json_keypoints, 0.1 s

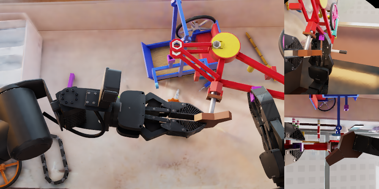R 357 -187 334, 97 25 0, 0 0 100, 18. L 305 -73 325, -6 -98 -17, -99 3 16, 14. Camera 159 0 909, 32 6 -94, 2 -100 -6
{"right": {"points": [240.9, -217.4, 334.4, 357.1, -187.5, 314.9, 357.2, -187.4, 353.0]}, "left": {"points": [312.4, 45.2, 345.8, 288.2, -72.2, 327.9, 321.7, -73.4, 322.5]}}

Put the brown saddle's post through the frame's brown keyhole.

{"right": {"points": [240.9, -217.1, 335.2, 357.1, -187.1, 325.2, 357.1, -187.0, 345.2]}, "left": {"points": [310.8, 40.9, 378.0, 295.1, -69.2, 331.8, 315.0, -69.5, 330.0]}}
